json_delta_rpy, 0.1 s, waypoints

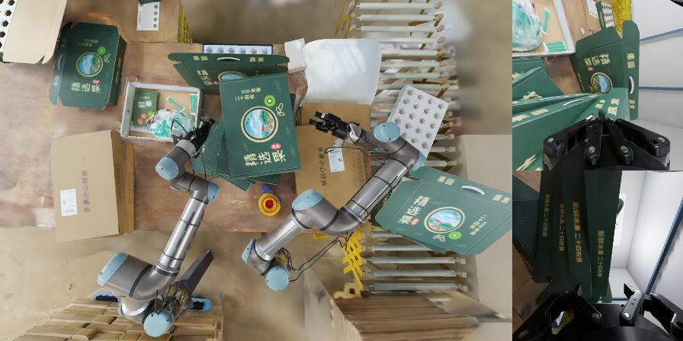R 663 -698 362, 69 72 1, 0 0 100, 88. L 795 -266 368, 58 -64 -50, 34 -37 86, 0. Camera 448 -354 1225, 8 -3 -100, -34 -94 0

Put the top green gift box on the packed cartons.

{"right": {"position": {"x": -0.6, "y": -0.1, "z": -0.4}}, "left": {"position": {"x": 2.3, "y": -3.0, "z": -3.1}, "rotation": {"roll": 0.1, "pitch": -0.1, "yaw": 0.0}}}
